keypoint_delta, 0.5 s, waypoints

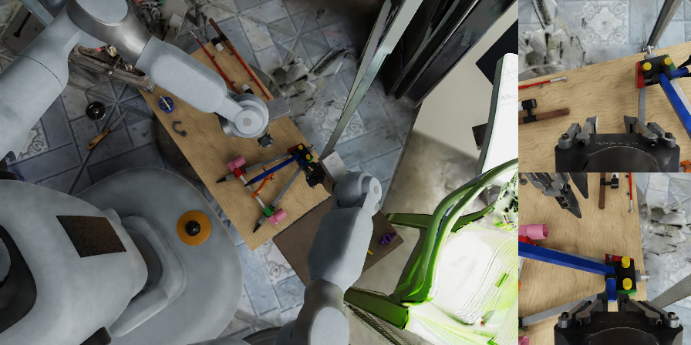R 142 1189 275, -30 87 40, 80 0 60, 13. L 24 1152 357, 16 98 14, 40 7 -92, 38. Camera 1424, 0 98 21, 100 0 0

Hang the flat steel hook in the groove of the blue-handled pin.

R494359496528500520505495506 L328542542459506476500504494
